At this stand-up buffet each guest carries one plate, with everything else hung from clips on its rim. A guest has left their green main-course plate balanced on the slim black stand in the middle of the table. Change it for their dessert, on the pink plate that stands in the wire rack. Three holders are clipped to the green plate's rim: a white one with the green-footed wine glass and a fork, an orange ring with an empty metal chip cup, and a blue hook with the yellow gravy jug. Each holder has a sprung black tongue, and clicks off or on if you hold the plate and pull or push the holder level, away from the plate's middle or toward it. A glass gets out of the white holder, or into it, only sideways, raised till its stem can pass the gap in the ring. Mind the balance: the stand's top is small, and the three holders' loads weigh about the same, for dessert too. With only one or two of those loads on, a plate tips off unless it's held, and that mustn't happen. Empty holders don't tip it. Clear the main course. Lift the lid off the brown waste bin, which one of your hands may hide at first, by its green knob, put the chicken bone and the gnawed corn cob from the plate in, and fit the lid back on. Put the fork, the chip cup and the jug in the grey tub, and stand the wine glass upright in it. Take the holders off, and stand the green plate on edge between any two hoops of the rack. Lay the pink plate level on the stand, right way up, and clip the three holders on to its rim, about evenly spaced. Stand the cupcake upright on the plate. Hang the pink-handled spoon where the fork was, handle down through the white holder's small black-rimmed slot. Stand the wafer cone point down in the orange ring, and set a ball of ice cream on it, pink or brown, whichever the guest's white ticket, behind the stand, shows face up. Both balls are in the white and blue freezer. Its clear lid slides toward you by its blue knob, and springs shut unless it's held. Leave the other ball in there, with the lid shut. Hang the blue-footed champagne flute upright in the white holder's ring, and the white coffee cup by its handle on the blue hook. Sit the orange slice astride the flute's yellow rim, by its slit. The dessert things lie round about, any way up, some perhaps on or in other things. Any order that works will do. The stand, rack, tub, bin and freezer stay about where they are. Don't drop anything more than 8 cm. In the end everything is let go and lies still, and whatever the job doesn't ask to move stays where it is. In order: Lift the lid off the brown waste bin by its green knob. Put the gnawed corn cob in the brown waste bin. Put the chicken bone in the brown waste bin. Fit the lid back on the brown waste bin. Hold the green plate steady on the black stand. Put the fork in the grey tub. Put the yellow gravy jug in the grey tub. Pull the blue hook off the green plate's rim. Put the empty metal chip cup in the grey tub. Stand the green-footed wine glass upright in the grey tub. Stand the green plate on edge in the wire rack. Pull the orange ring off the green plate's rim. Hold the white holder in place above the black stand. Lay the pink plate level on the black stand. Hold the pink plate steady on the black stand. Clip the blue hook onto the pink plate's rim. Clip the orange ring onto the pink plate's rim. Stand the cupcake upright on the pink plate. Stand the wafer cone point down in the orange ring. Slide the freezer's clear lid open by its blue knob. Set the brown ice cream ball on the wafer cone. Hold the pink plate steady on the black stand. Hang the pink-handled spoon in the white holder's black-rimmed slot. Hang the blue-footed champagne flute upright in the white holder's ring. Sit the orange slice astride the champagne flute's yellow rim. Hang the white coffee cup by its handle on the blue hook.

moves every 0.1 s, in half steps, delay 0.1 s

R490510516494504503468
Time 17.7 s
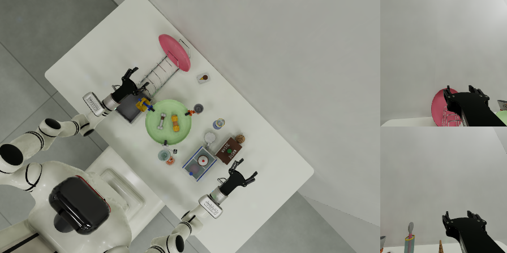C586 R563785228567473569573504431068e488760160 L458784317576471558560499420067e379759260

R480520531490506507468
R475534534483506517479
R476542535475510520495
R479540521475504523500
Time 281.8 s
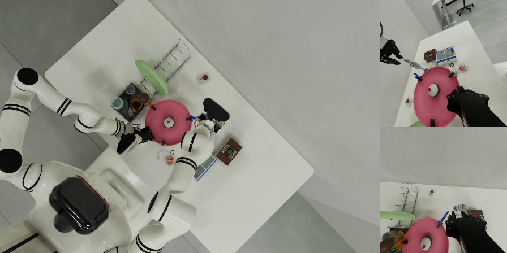C586 R527785274522593529577501436026e491678209 L466810256556582485432535436004e379722296

R528514486496518501500
R518512490496514501500
R516510490497512500500
R507508496499506501500
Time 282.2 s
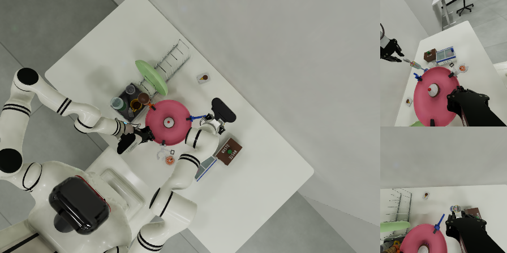C586 R533787272525594524569500428026e491682211 L466810256556582485432535436004e379722296

R507508496499504501500
R510506496499508501500
R511506492499510501500
R513508493499508501500
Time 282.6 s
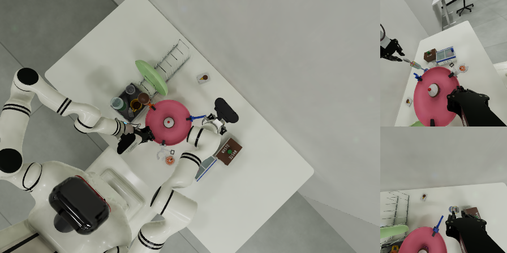C586 R535788271526594522566500425026e492685211 L466810256556582485432535436004e379722296

R511508494497506500500
R504506496
R499504496
hold
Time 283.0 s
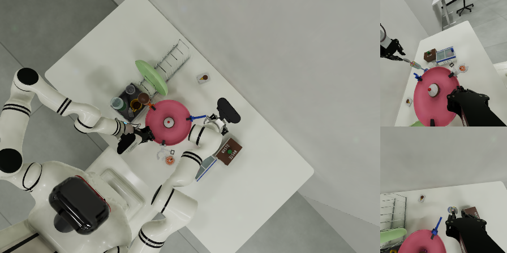C586 R536789271527594520563499423026e492687212 L466810256556582485432535436004e379722296

hold
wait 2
R504512504500504500500
R507526510
R503538506
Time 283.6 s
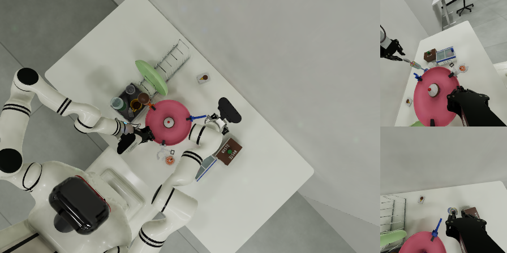C586 R537790272527594520562499421026e492689212 L466810256556582485432535436004e379722296

R501540501
R501528501
R499518499
R499512499500500500485
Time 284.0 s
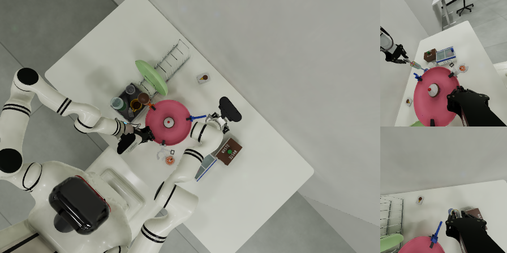C586 R538796273527594520562499421026e493696213 L466810256556582485432535436004e379722296

R500510500500500500485
R500506500500500500479
R499504499499500501487
R497504497499500501493
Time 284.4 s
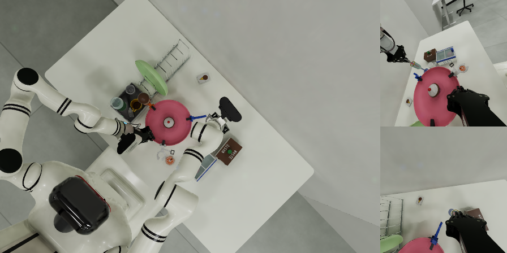C586 R539796273527594520561499421008e493697213 L466810256556582485432535436004e379722296

R497504497500500500493
R496504499500500500493
R497486500
R497470500
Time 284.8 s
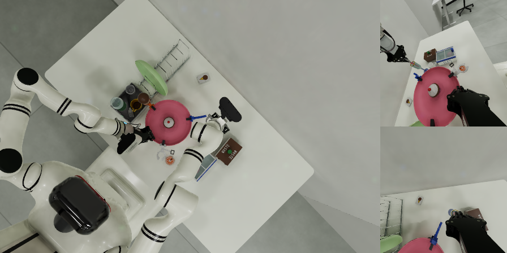C586 R538796272527594519561499421008e493695213 L466810256556582485432535436004e379722296

R501440501
R503420503
R503428506
R501446504
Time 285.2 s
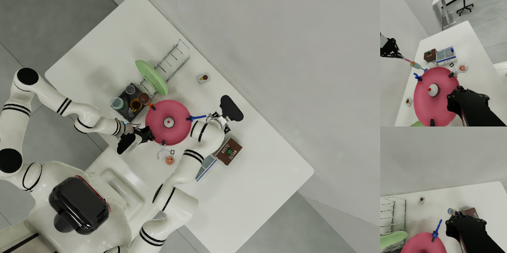C586 R538785272527594519561499421008e492689212 L466810256556582485432535436004e379722296

R499474499
R500490500
hold
R500498503
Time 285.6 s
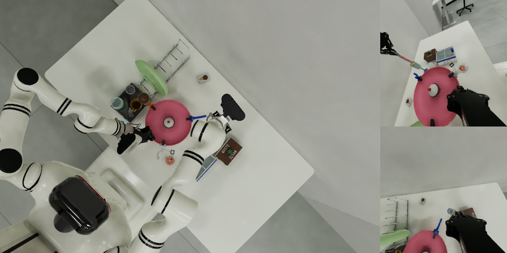C586 R538781272527594519561499421008e492686212 L466810256556582485432535436004e379722296

R500498503
R500498503
R500498503
hold
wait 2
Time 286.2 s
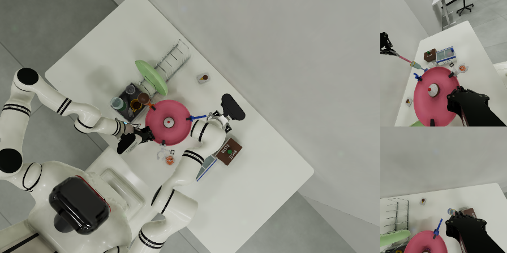C586 R538780273527594520561499421008e492684211 L466810256556582485432535436004e379722296

hold
R479496487500492500493
R456494473500482500493
R448488470501478499493
R448488473504478499493
R443494469504476499493
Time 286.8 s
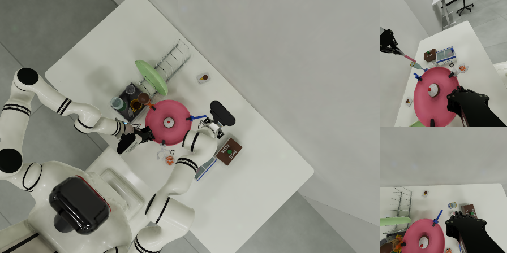C586 R529781266524594522571499429008e489674208 L466810256556582485432535436004e379722296

R463494480503484497493
R465496482501484499493
R452502472501480499493
R441508463501476499493
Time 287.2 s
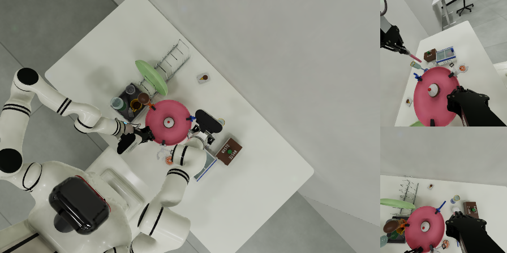C586 R519781261521594526580499440008e487665204 L466810256556582485432535436004e379722296

R462502482503484500493
R463502480503484500493
R449504472501478499493
R439508462501476499493
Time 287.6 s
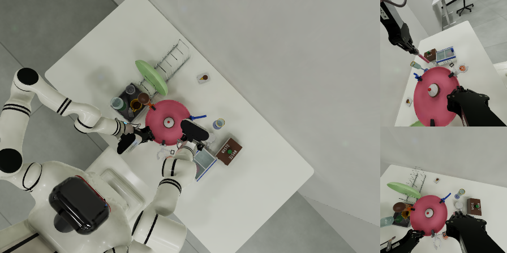C586 R507783253516594530589499454008e484660201 L466810256556582485432535436004e379722296

R463502480501484499493
R465504479501484499493
R456504476501482499493
R455508472500482500493
